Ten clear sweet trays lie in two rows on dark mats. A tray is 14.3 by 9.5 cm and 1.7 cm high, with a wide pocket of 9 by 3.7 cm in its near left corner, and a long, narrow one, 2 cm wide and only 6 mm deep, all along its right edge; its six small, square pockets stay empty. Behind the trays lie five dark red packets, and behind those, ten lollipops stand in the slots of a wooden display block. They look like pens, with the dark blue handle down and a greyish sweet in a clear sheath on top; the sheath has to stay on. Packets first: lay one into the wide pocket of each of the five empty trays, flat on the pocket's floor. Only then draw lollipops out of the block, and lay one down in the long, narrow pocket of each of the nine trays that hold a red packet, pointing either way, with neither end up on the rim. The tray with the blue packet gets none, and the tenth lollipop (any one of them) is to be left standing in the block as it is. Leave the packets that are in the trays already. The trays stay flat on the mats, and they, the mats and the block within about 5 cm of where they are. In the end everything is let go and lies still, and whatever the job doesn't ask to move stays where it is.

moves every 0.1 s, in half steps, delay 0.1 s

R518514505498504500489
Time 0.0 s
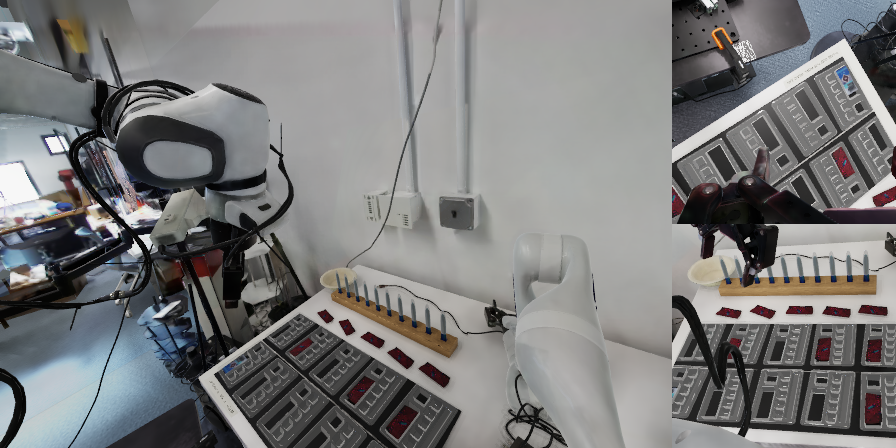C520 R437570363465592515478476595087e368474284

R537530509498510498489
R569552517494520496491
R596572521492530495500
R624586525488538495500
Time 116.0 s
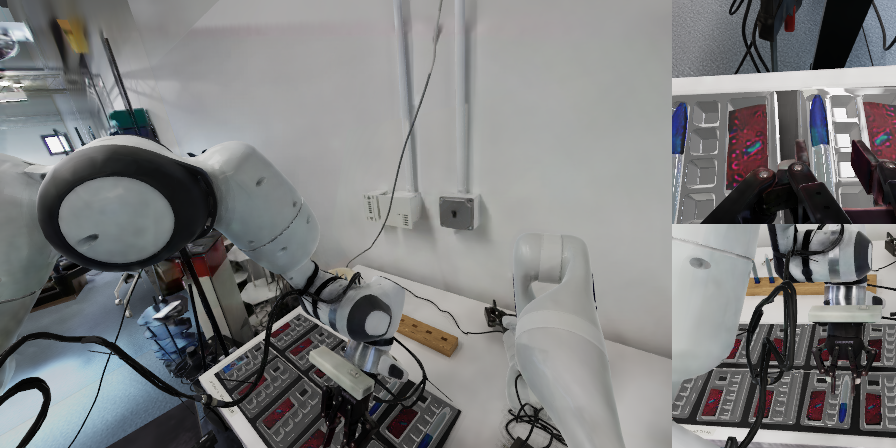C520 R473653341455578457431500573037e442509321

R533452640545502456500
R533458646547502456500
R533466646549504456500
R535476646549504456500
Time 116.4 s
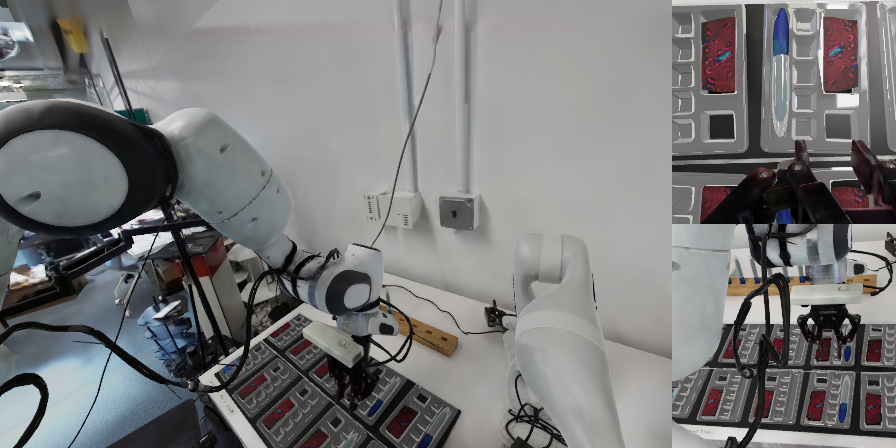C520 R481647362477594476430501571037e435500320

R537484646549504456500
R541490645547502456500
R543494647545500456500
R549500647545500454500
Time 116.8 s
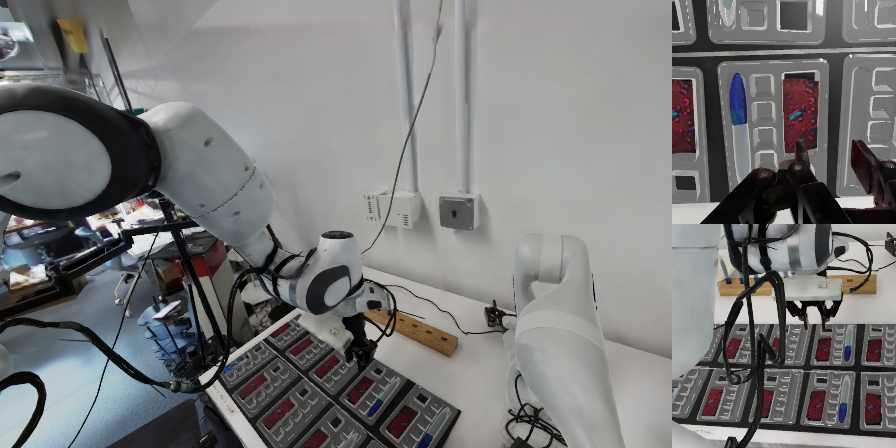C520 R489643384501600502430499572037e431498322

R557508646545500452500
R563522648545500452500
R567532647545500452500
R573542647543498455500
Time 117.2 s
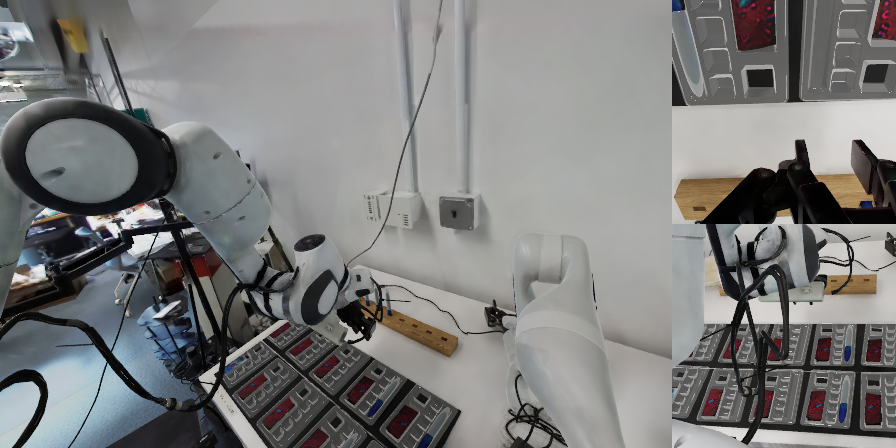C520 R496640404526593527430499571037e429502330

R581548646541498455500
R584554630535498459500
R585556614529500462500
R577556594520500470500
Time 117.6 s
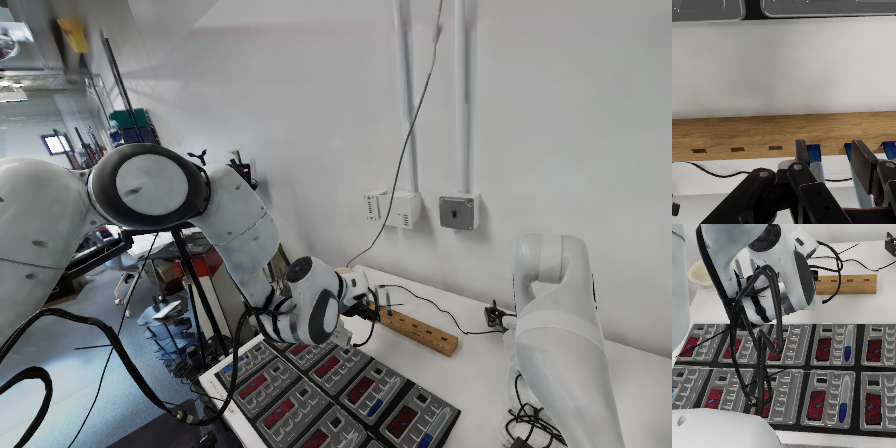C520 R504642421543578546429498571037e427515347

R570554579512500479500e518622547
R561546566505498488500e522596526
R556538556501498490500
R548532546500498494500
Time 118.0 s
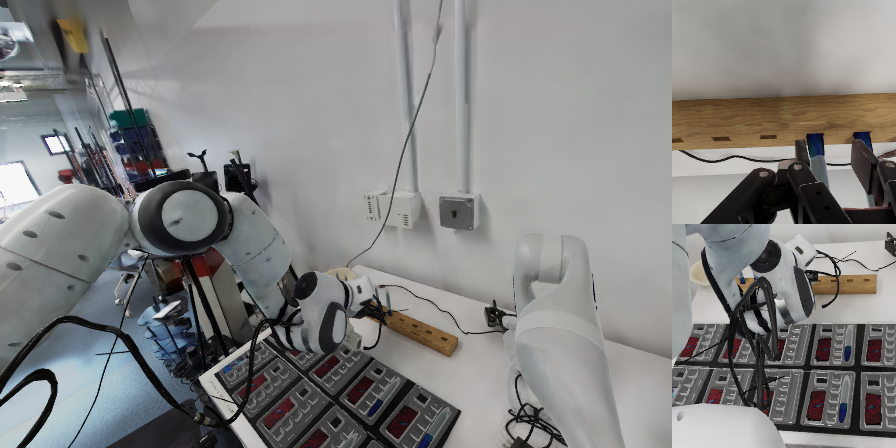C520 R511647430550570551430498571037e427528354

R541534537
R535534531
R528536528
R520534525
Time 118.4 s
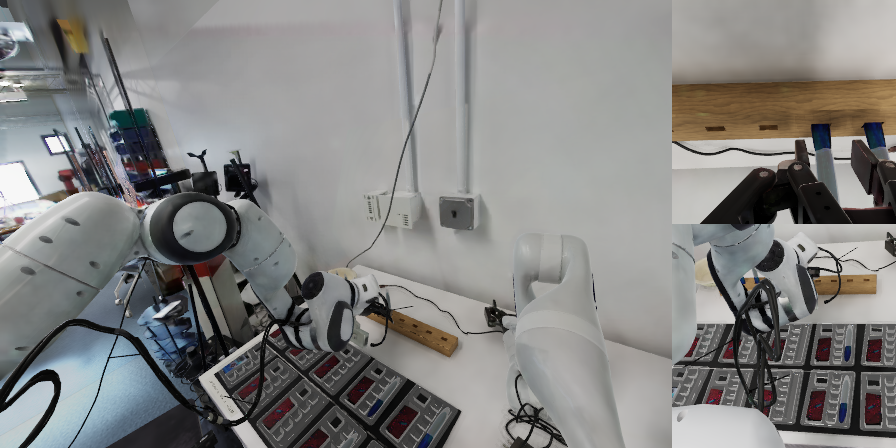C520 R516648434551569552430499571037e429533354

R515532519
R511530517
R509528515
R509528513
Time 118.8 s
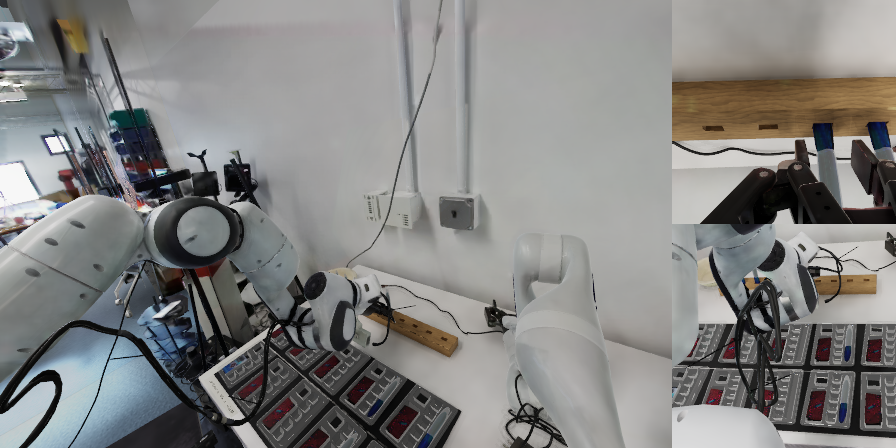C520 R517649435551568552429499571037e429534355

R509528513
R509522513
R509514511
R509504507
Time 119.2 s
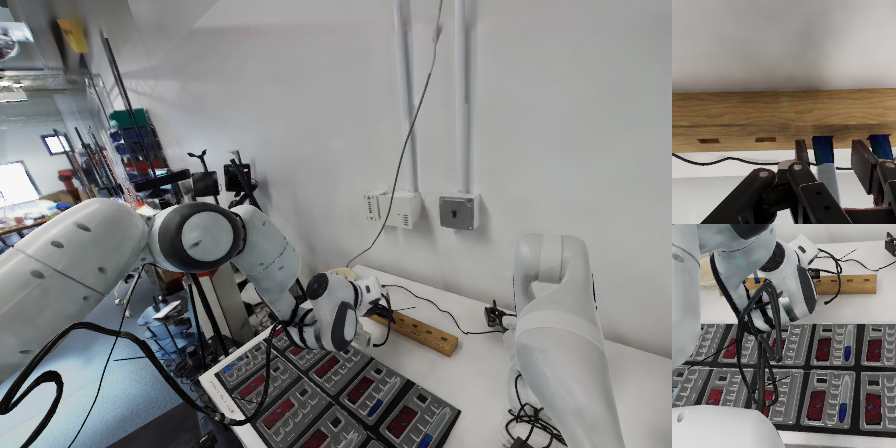C520 R517652436551570551430500571037e430536355

R506498504
R502496502
R500494500
R498496498
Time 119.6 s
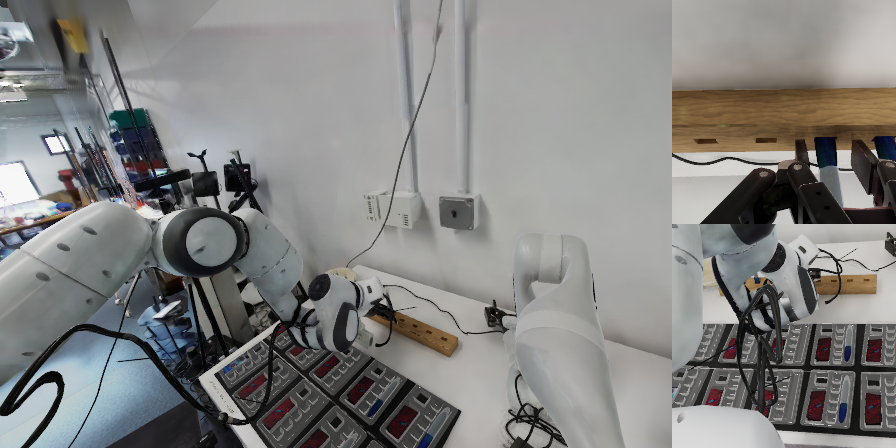C520 R518653437551569551429500571037e431538355

R496498496
R496498496
R496498496
R496498496
R496498496
R496498496
R496498496
R496498496
R496498496
R496498496
R498498498
R498496498
R498496500
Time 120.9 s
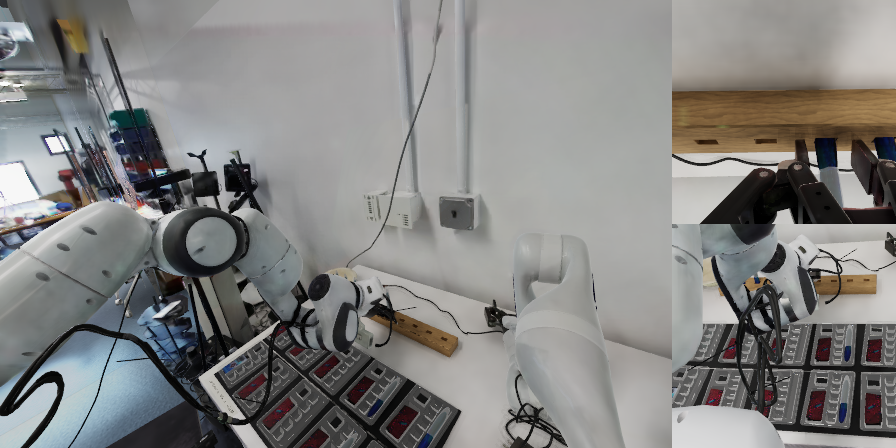C520 R518653437551569551429500571037e431538355

R498496500
hold
hold
hold
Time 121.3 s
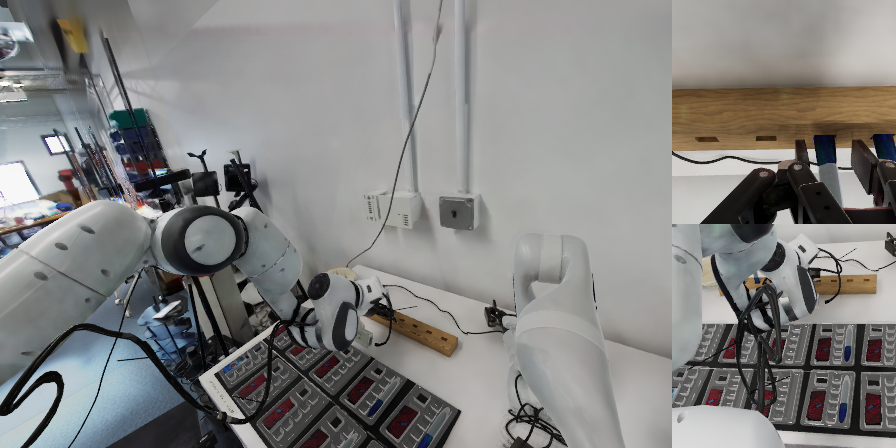C520 R518652437551570551429500571037e430537355

hold
hold
R500500502500500500463
R502500502500498498463
R502500500500498498466
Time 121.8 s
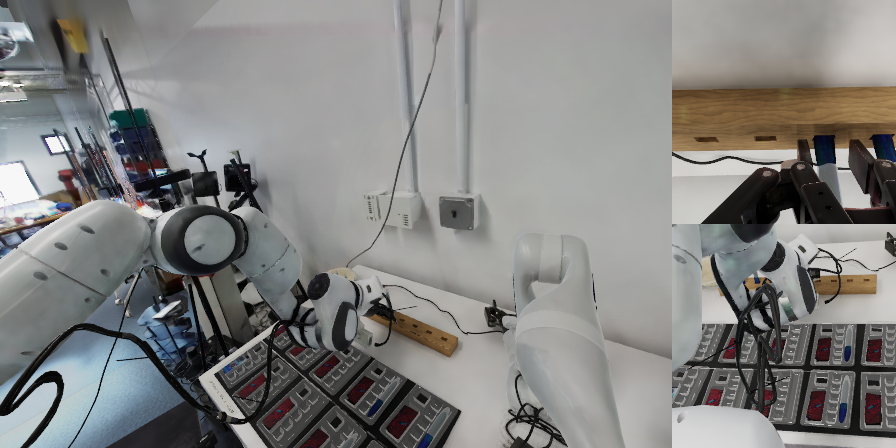C520 R518652437551570551429500571029e430537355

R502500500500500500475
R502500500500500500484
R502500500500500500485
R502498500500500500485
R502494500500500500485
R502482500
R502468500
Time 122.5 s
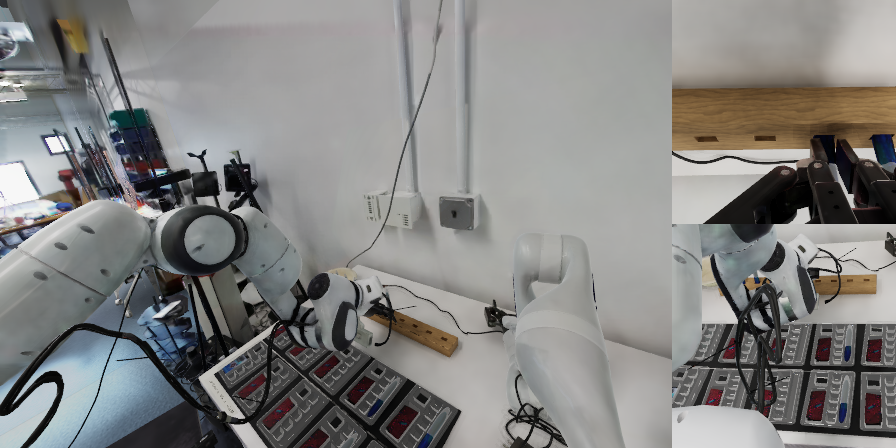C520 R518652437551570551429501570014e430537355

R500456500
R500446500
R500442500
R498442500
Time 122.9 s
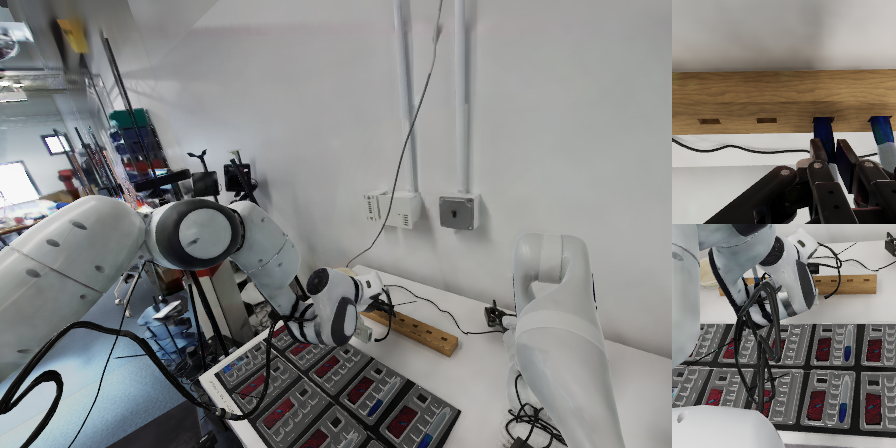C520 R518647437551569551430500571014e430534354

R479448482489498511490
R461454463478498522490
R439466438465498537490
R430466421457500545490
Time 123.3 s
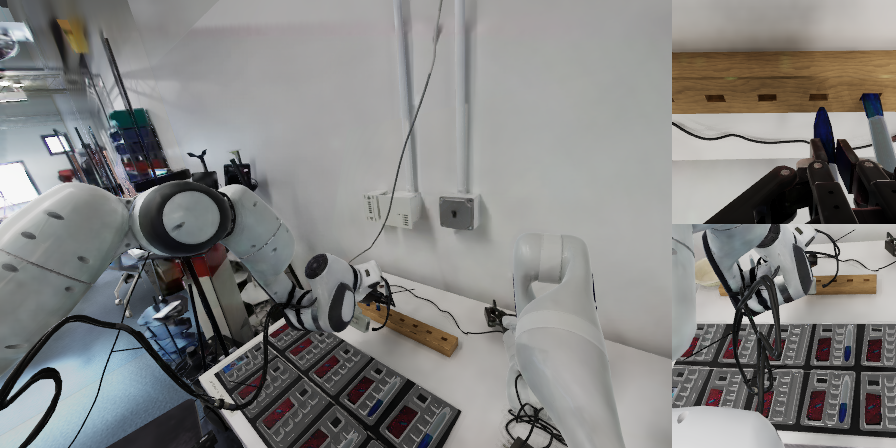C520 R516642436548575546430501571014e429525351

R427470409454500550490
R426472403452498550490
R426482403452498550490
R431494407452498550490
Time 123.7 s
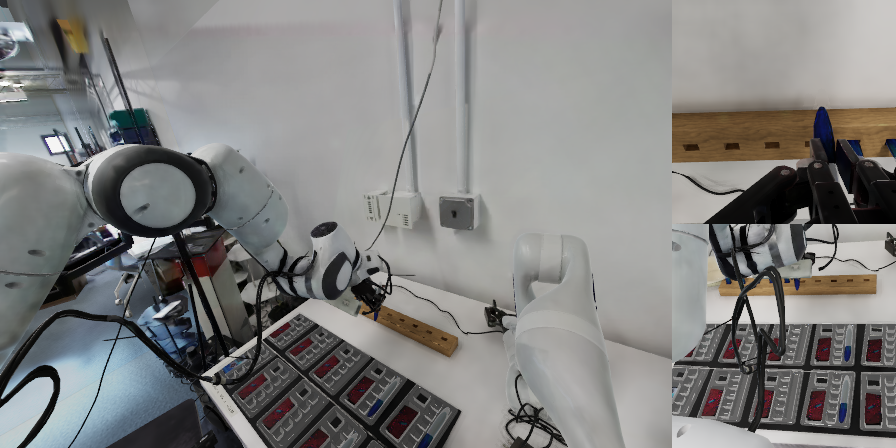C520 R506639424526593525430500571014e431511339

R435504411454500552490
R442508418456502552490
R450512426456504552490
R458514429456504550490
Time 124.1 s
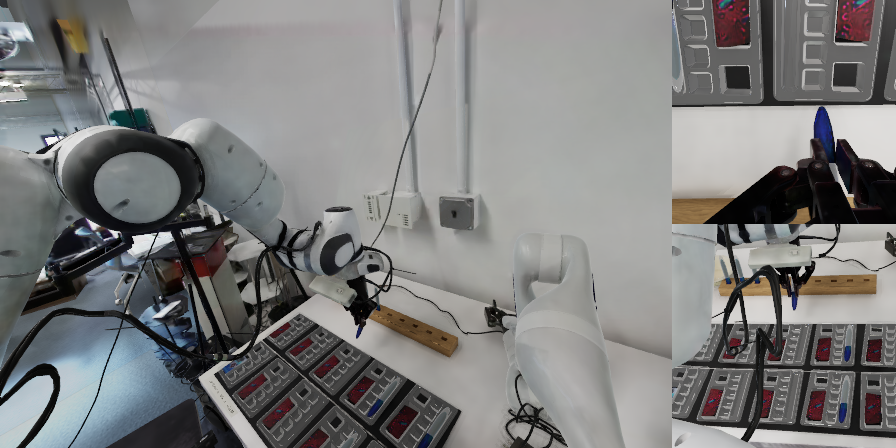C520 R493639409500600499429501570014e432507334

R465524436456506550490
R469536440456506552490
R474552446456506550490
R478562450456506550490
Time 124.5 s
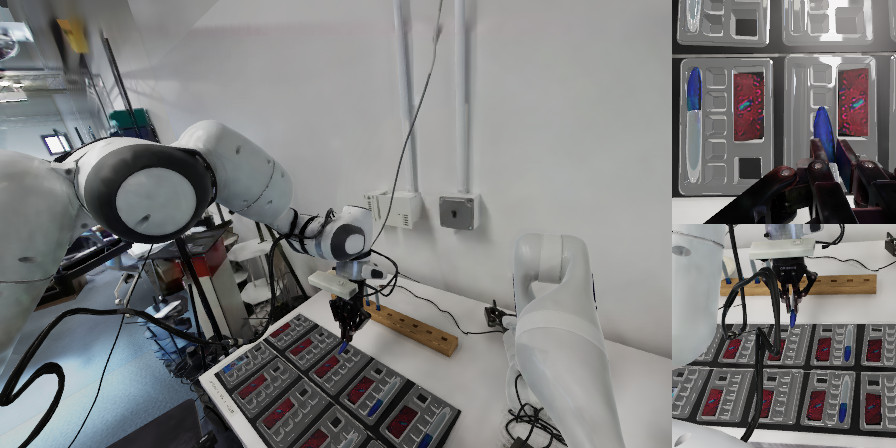C520 R482638395474593473429500570014e435512335

R487568461461506543490
R496572472465508537490
R507570483474506524490
R513566491483506513490
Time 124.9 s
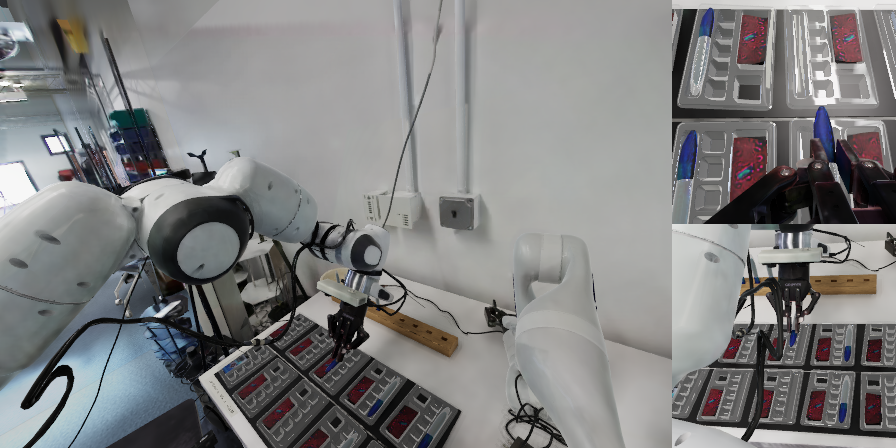C520 R475644386453577456430498571014e441527340

R520558500490506505490
R522546502494506498490
R524536504496504496490
R526530504498504496490
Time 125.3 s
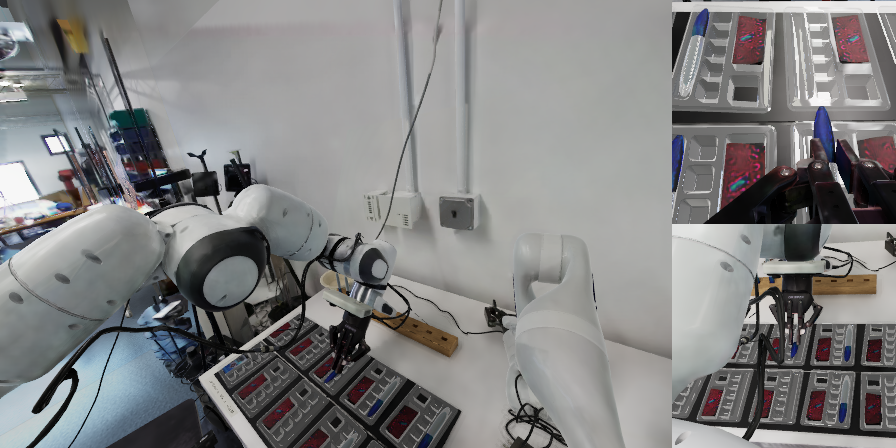C520 R474651385449572453430497571014e443538343

R524524504498504494490
R524522502498504494490
R524518500496504494490
R524518500496504494490
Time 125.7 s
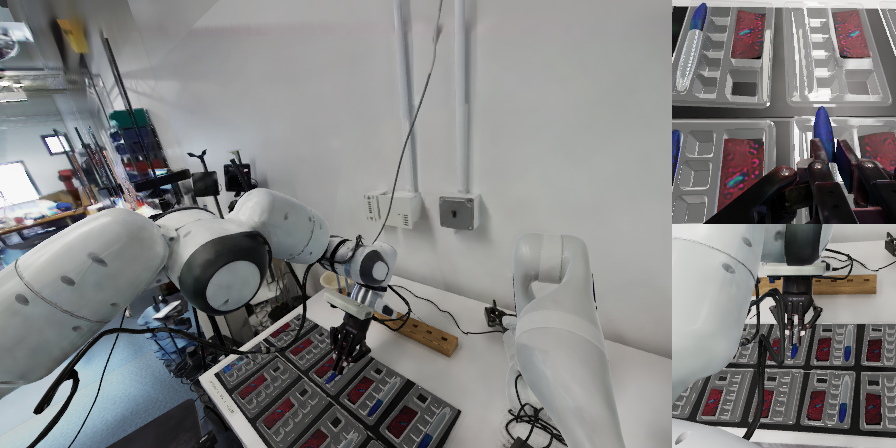C520 R474652386449572453430497571014e443539343

R524518500496504494490
R524518500496504494490
R520516502498504496490
R516510505
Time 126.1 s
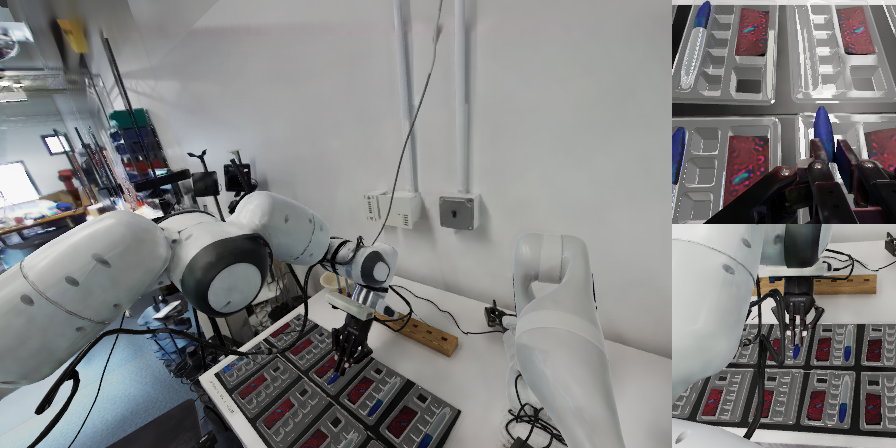C520 R476654385449572452430498572014e443541344

R510504505
R506498506
R502494504
R500494502
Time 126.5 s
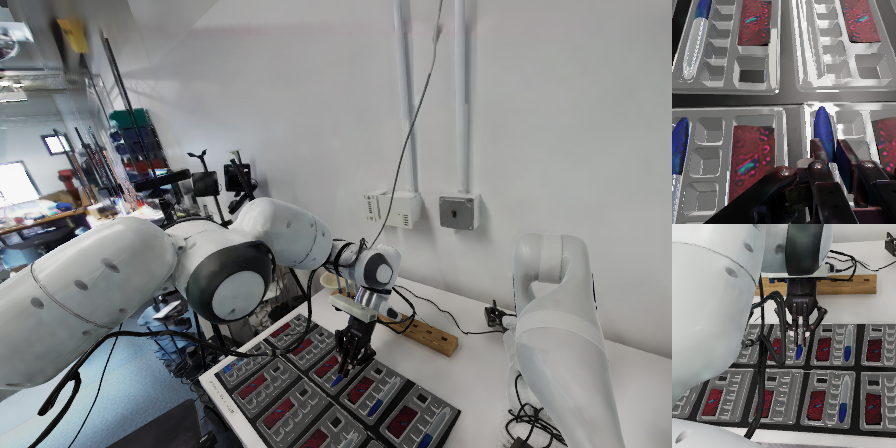C520 R478655386449572453431499572014e443544344

R498496500
R496498498
R496498496
R496498496
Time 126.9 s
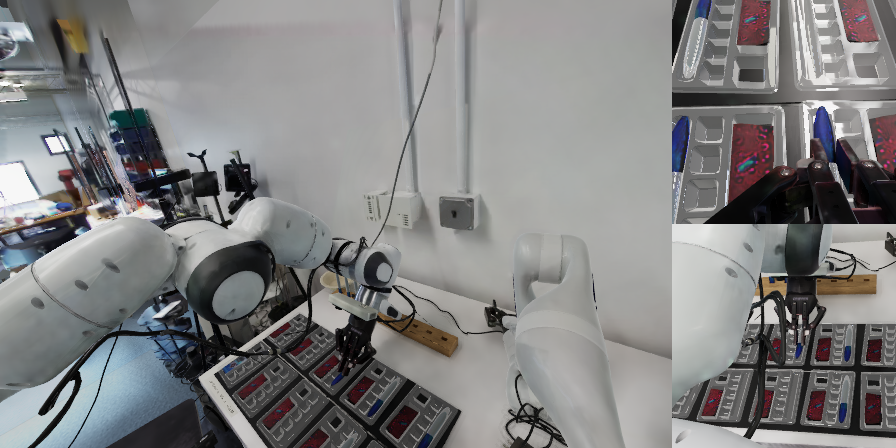C520 R478655386449572453431499572014e443544344

R496498496
R496500496
R496500496
R498498496
R498498496
hold
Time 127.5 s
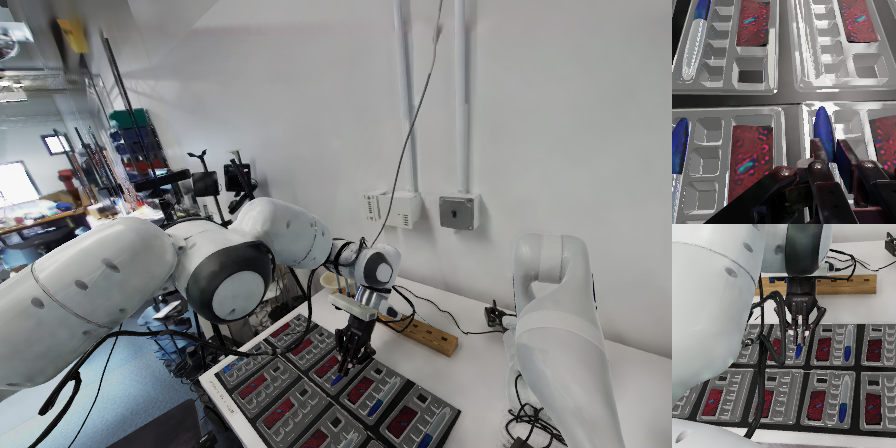C520 R477655386449572453431499573014e443544344

hold
hold
hold
hold
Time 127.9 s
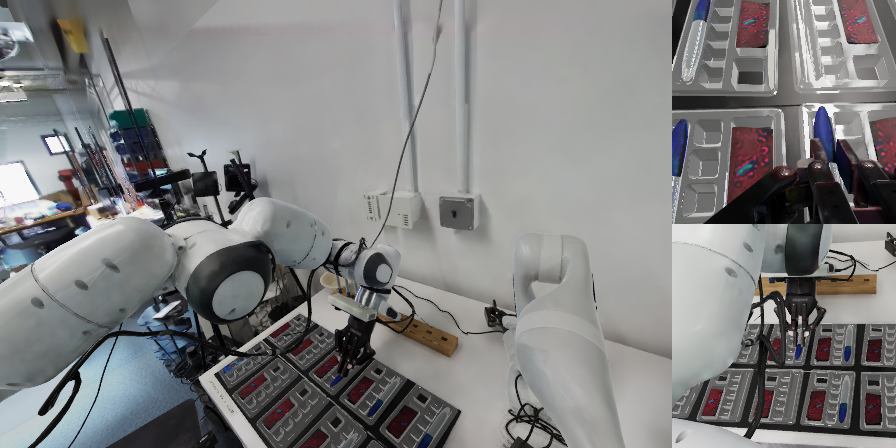C520 R477655386449572452431499573014e443544344

hold
hold
hold
R502504500
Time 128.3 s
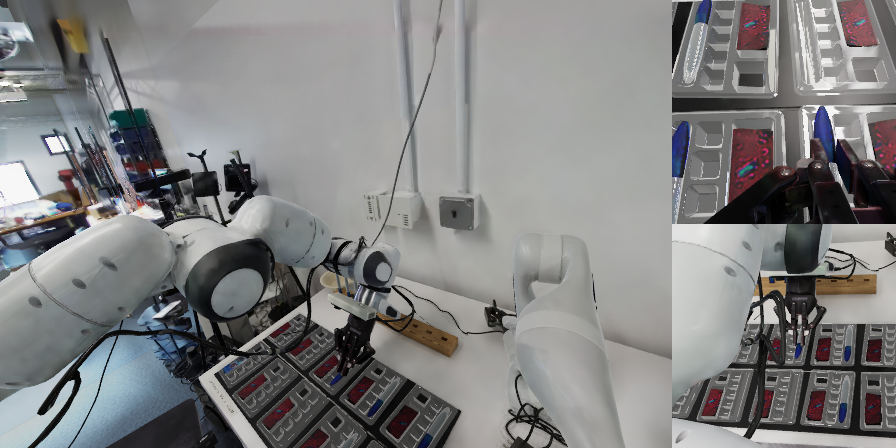C520 R477654385449572452431499572014e443543344

R502504502
R502504502
R500504504
R500504502
hold
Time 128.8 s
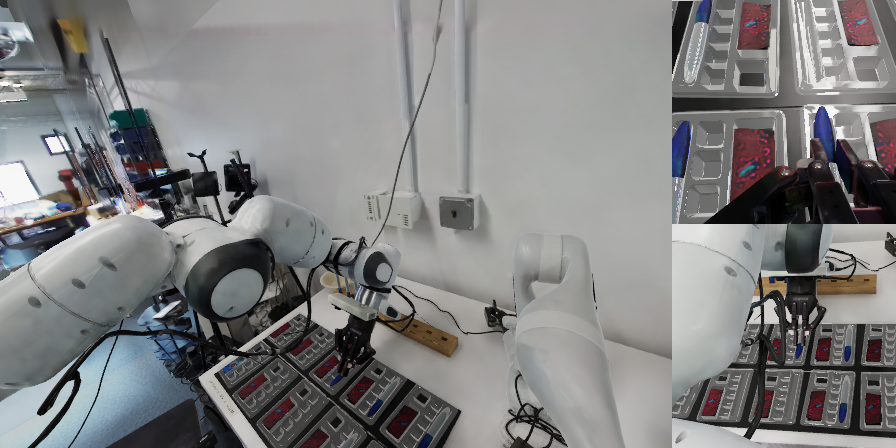C520 R477654385449572453431499573014e443543344

hold
hold
hold
R500500502500500500522
R500500502500500500522
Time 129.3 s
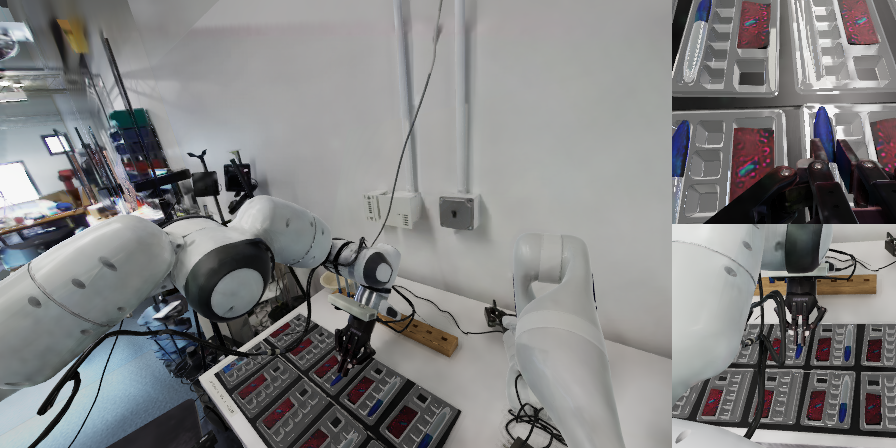C520 R477655385449572453431499573014e443543344

R500500502500500500522
R500500502500500500514
R505482516507500491506
R510466527515500483500
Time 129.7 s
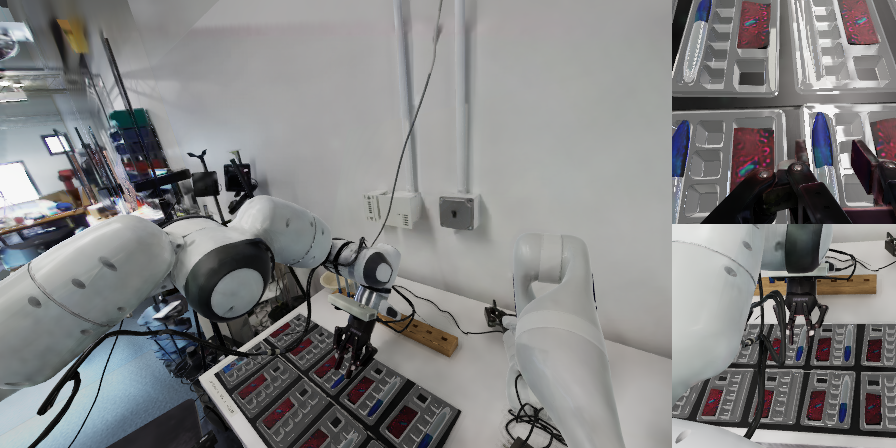C520 R478655386450572453431499573037e443542344

R516450547528500470500
R514436557537500461500
R511436563543498457500
R507438560545498454500
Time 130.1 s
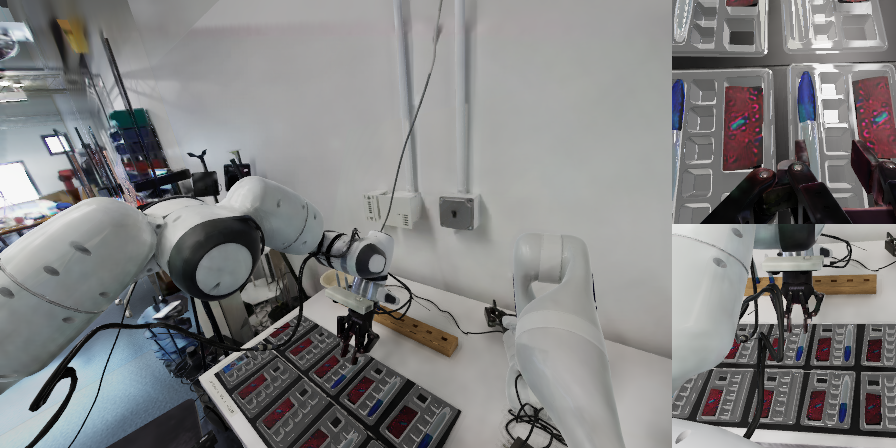C520 R483652395462586465431499573037e441532342

R506452558545498452500
R506464556545498452500
R510474555545496452500
R515482559544496450500
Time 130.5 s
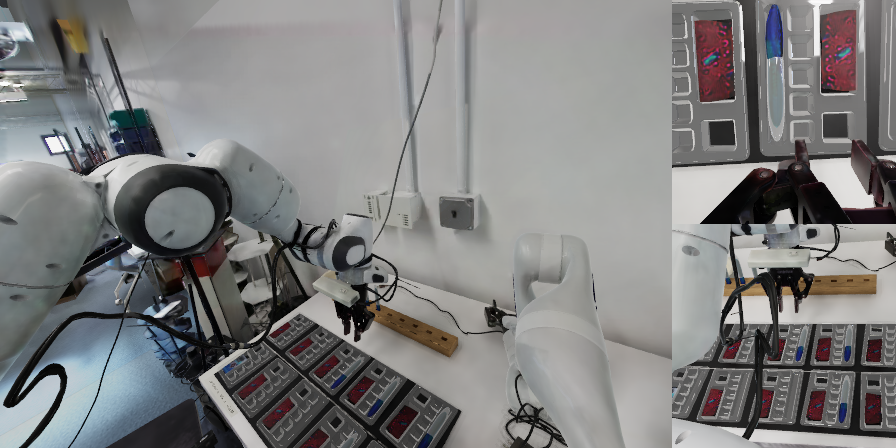C520 R487646409485598489432498573037e435515338

R519488563542496449500
R521490567542494449500
R527496570542494447500
R532500572542494447500
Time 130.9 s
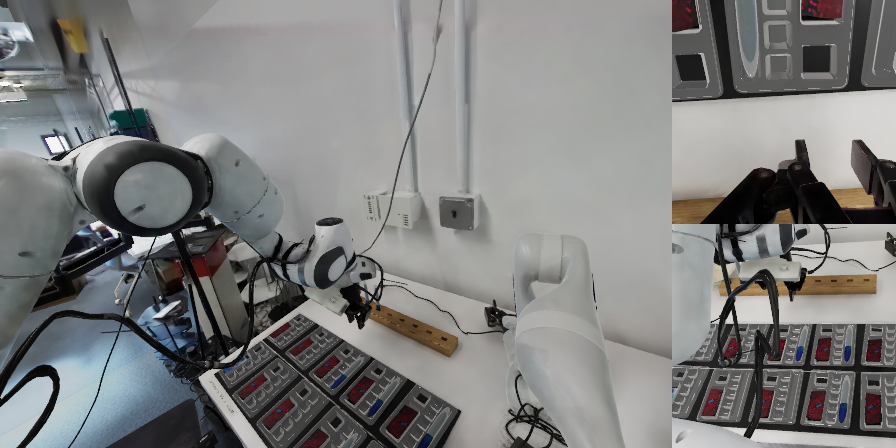C520 R492644420511598514432497573037e431509338

R536506573542494447500
R538516579542494449500
R540528581542492449500
R545540585542492449500
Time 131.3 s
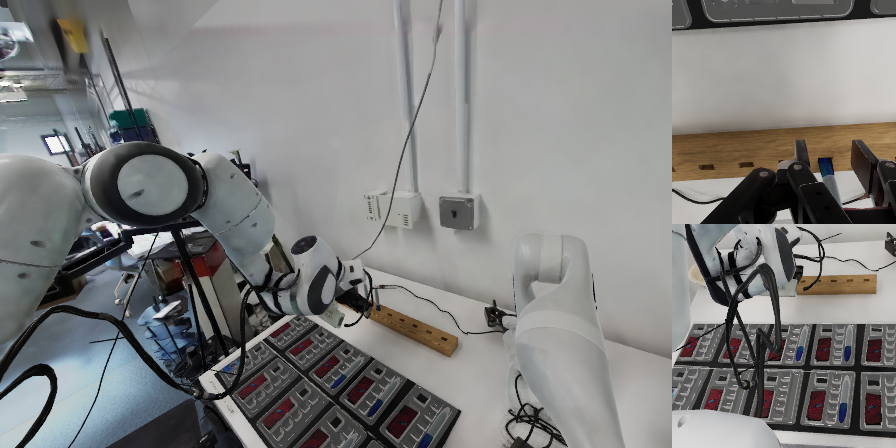C520 R498643429536586536432497573037e425513347

R544546579529492460500
R546548579518492471500
R542540575509492481500
R543530569505492488500
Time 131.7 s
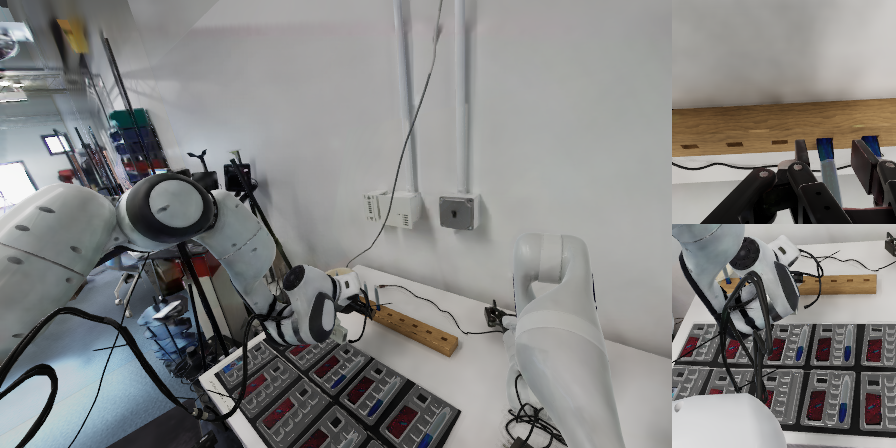C520 R503648435549572548431498573037e419527359

R537522559501492492500
R530522550500494494500
R523524542498494496500
R517528537498494496500
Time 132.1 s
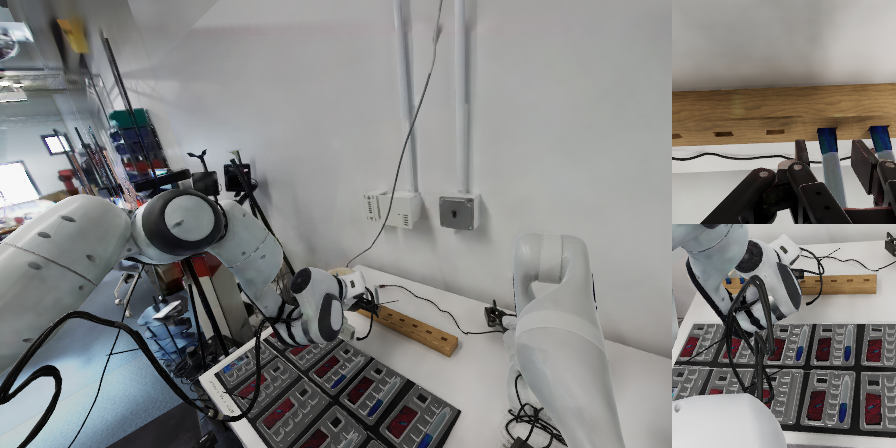C520 R508649441551569551431499572037e420534361

R510528531496494498500
R506526528496494498500
R504524524496496498500
R502522522496496500500
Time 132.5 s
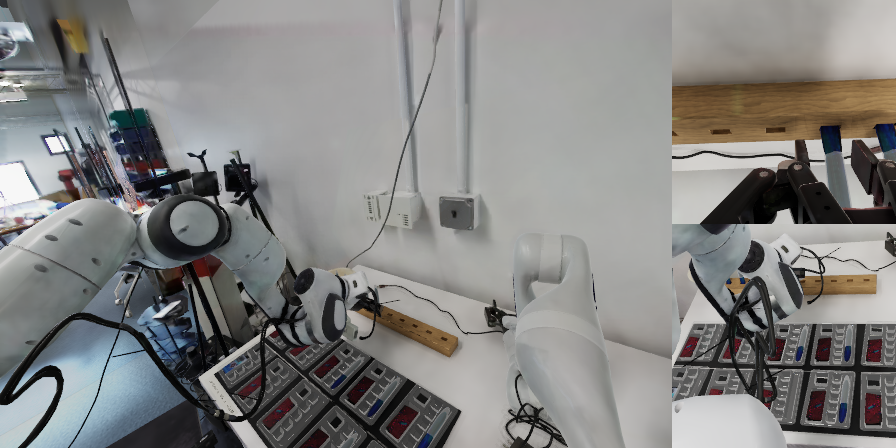C520 R510649442552568551430499572037e421536361

R500522522496496500500
R500520520496494500500
R500518520496494498500
R499512518
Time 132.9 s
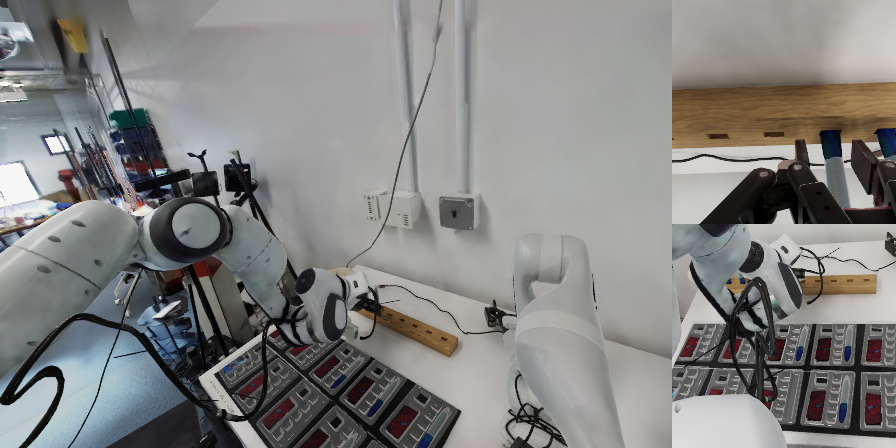C520 R510651443552569551431499572037e421537361

R501506512
R500500506
hold
R500496498
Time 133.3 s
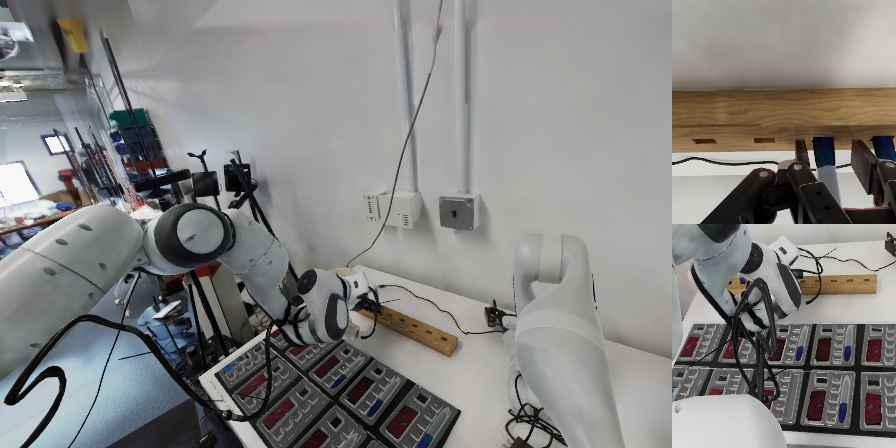C520 R510653445551569551429500571037e422540361

R500496496
R498498496
R496498498
R496498498
R496496498
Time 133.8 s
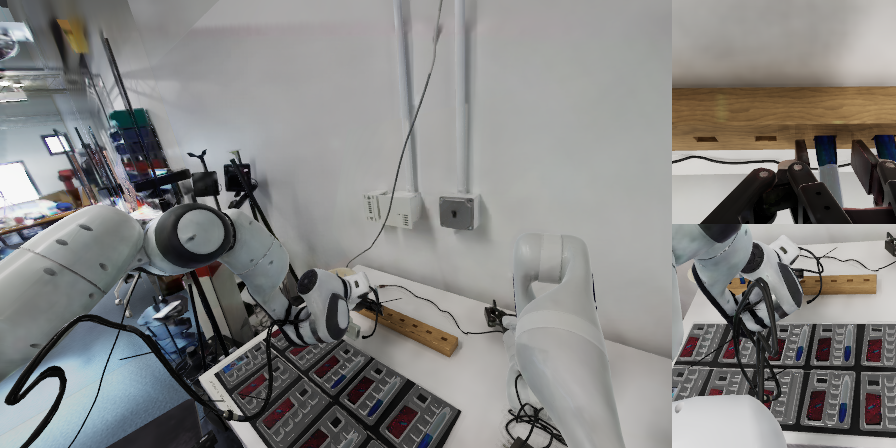C520 R510653445551569551429501570037e422540361

R498496496
R498496496
R498496496
R498496496
R498496496
R498496496
R498498496
R498498496
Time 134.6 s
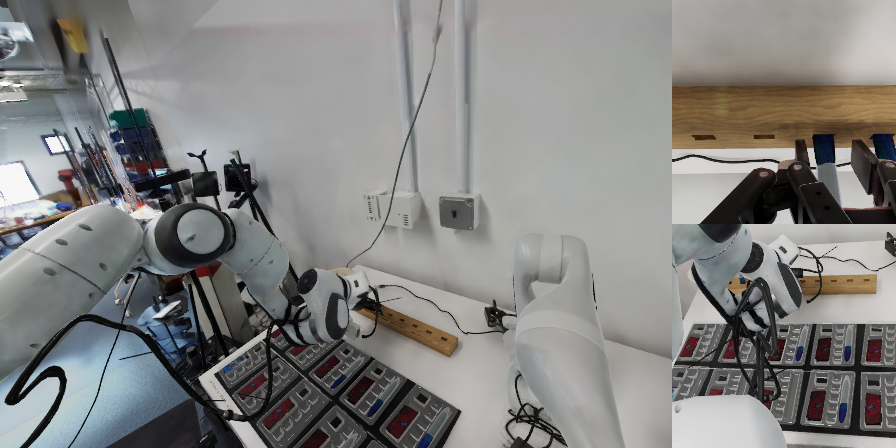C520 R510652445551569551429501570037e422540361

R498500496
hold
hold
hold
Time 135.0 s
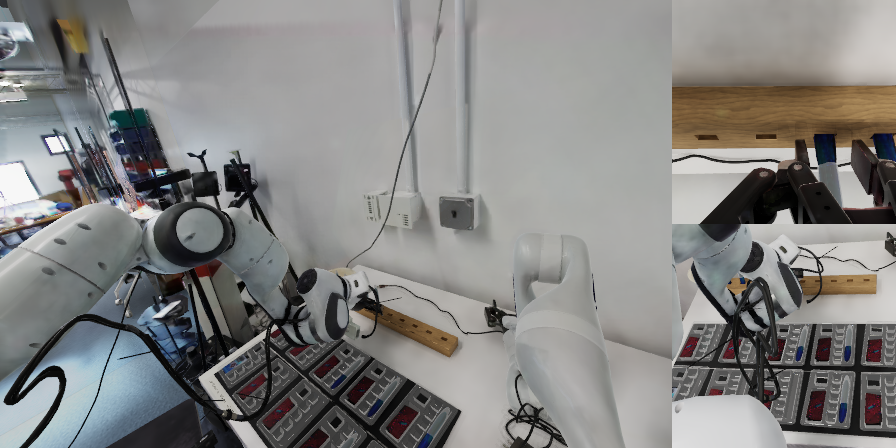C520 R510652445551569551429501570037e422539361

hold
hold
hold
R502500500500500500463
R502500500500500500463
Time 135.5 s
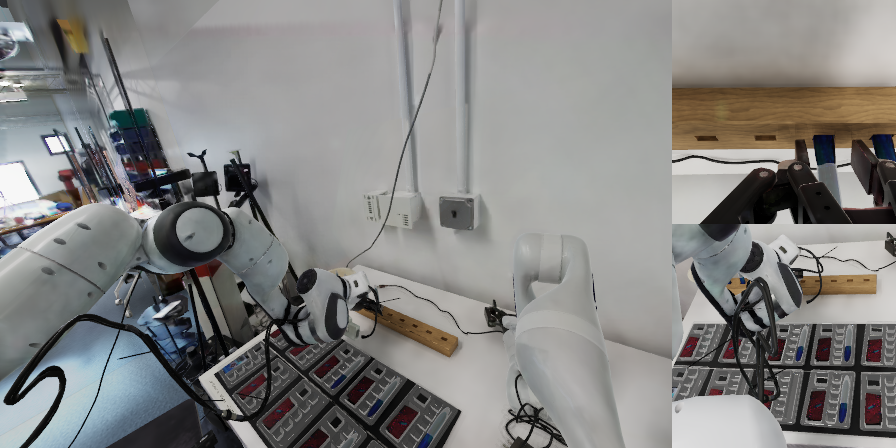C520 R510652445551569551429501570035e422539361

R502500500500500500466
R502500500500500500475
R502500500500500500485
R502500500500500500485
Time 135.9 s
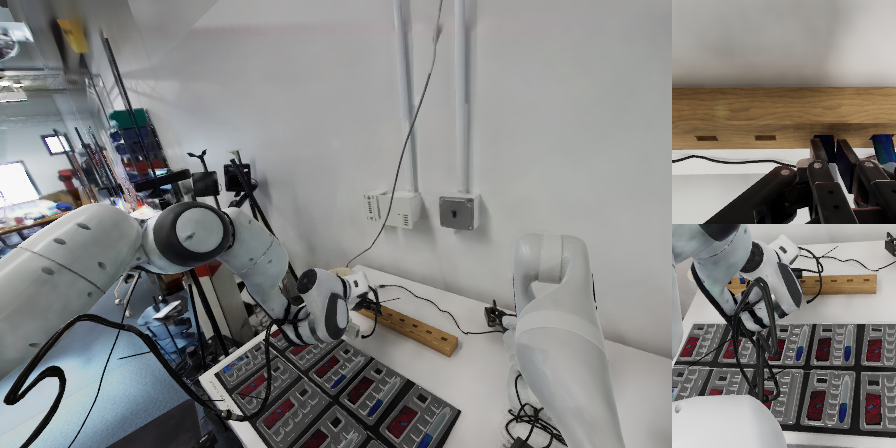C520 R510652445551569551429501570015e422539361

R502498500500500500485
R502494500
R502482500
R502470500
R500456500
R500446500
R498444500
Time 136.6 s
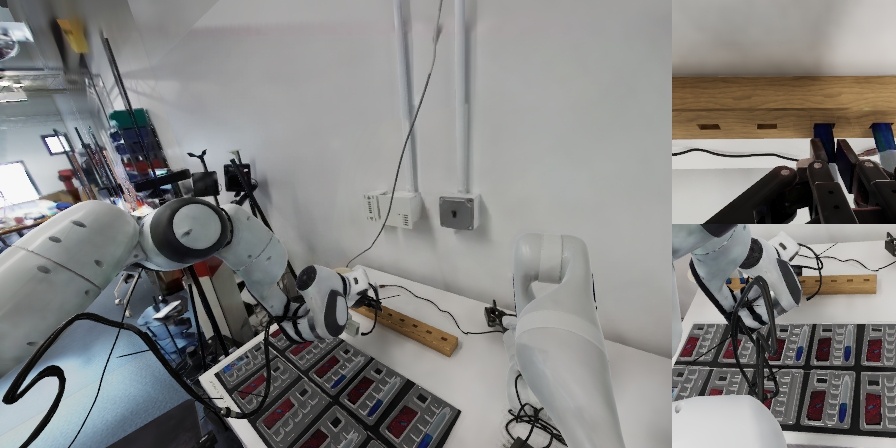C520 R510649445551569551429501570015e421536361

R498446498
R478452480493500509490
R461460457485500515490
R432468421472498528490
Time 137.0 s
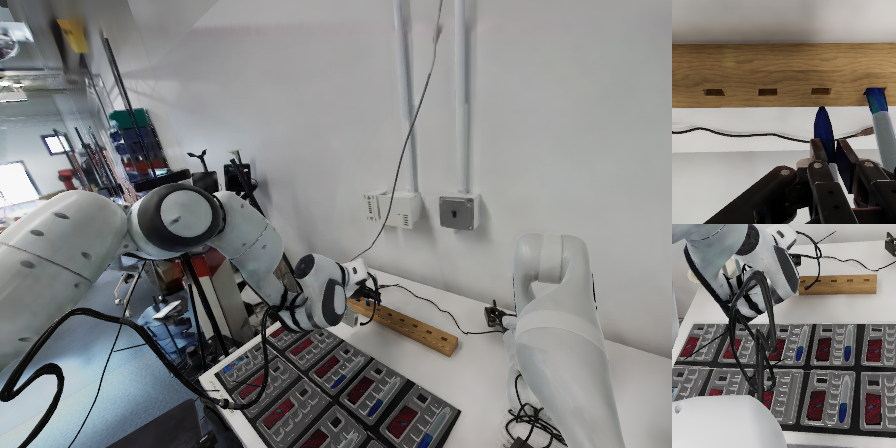C520 R510642445551570550429501571014e421529358

R414472392463498539490
R400476367455500546490
R395474354454500548490
R392480344452498550490
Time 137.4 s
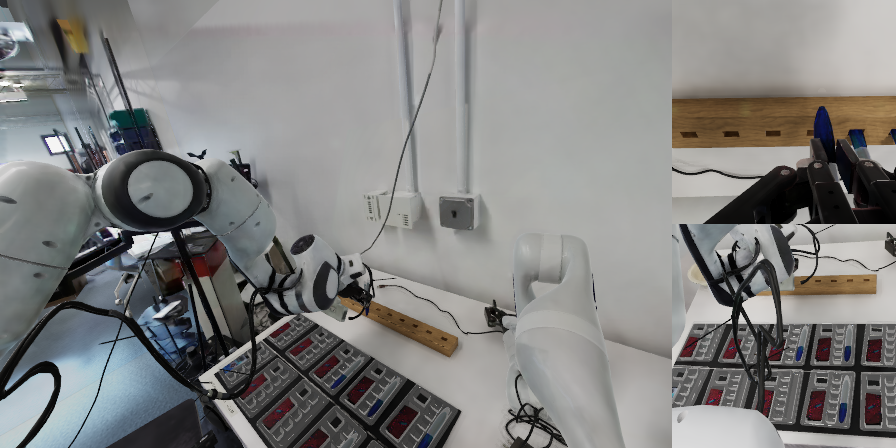C520 R499640432536587535429500571014e424513347

R392490342452498550490
R398500341452500550490e496434422
R402510345452502550490
R404516353452504552490
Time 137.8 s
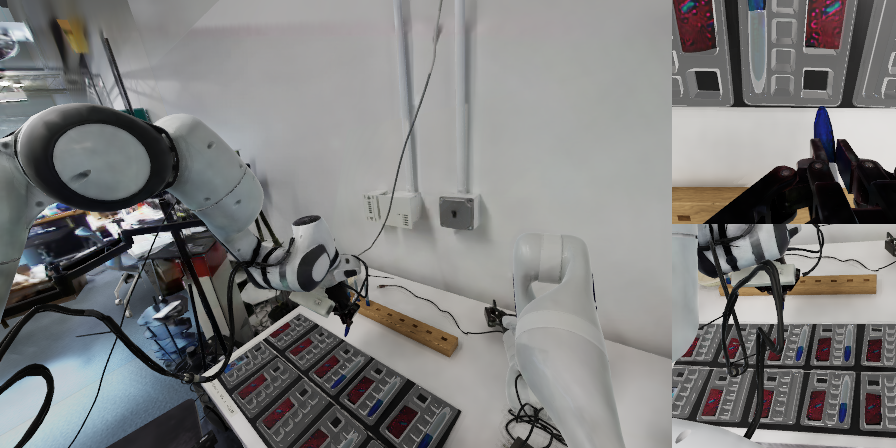C520 R483638410511599510428501569014e426499332

R407518359452506550490
R413520362454508550490
R419524364454508550490
R426530369455508548490
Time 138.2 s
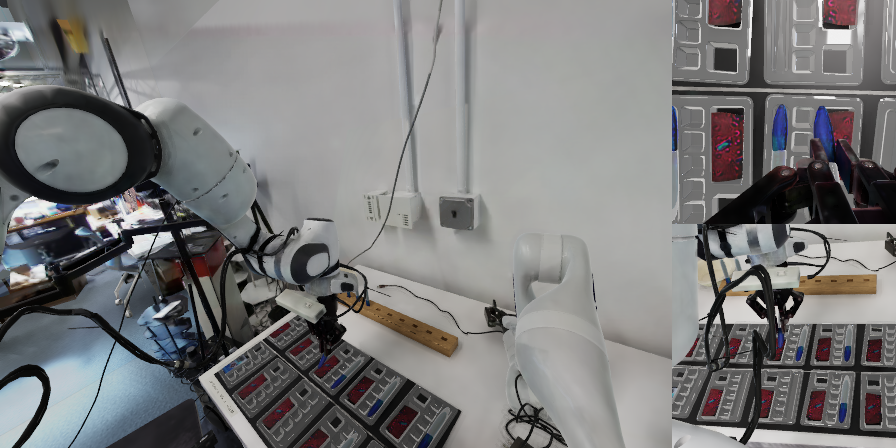C520 R467640387485597483427501568014e425496328

R430536377455508546490
R442546398461510541490
R453554415465510537490
R471556438470510528490
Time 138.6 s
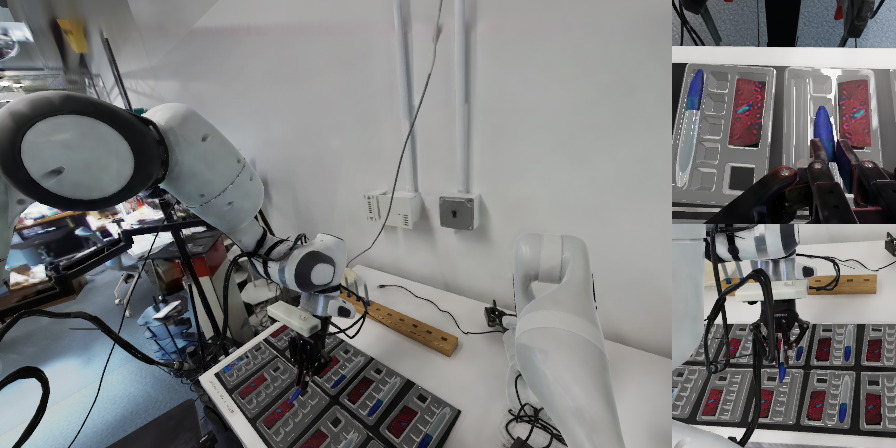C520 R454642366464584461426499567014e428498327

R484556453474510524490
R498556468481510515490
R506554477487510509490
R513552489492510503490
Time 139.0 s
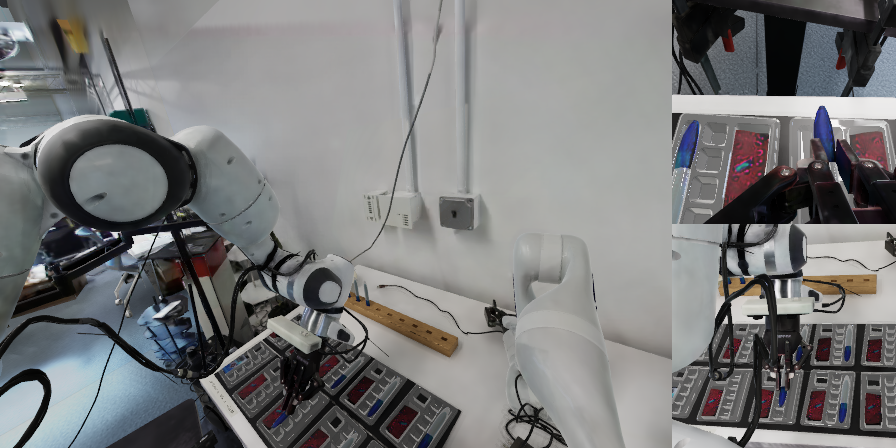C520 R447647358453574452427498568014e433504329

R518550497496508498490
R522544502496508496490
R525544506498508496490
R529540506498508494490
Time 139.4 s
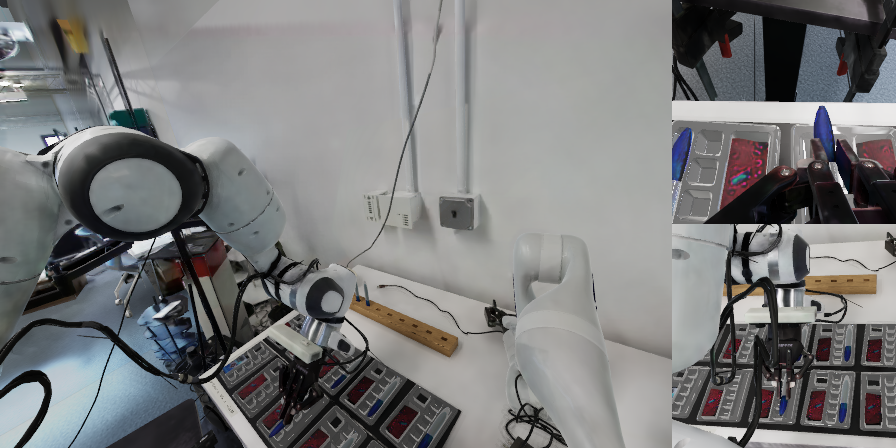C520 R445650356450571450427497568014e435507330

R529536506498508494490
R529534506498508494490
R529532506497508492490
R529530506497508492490
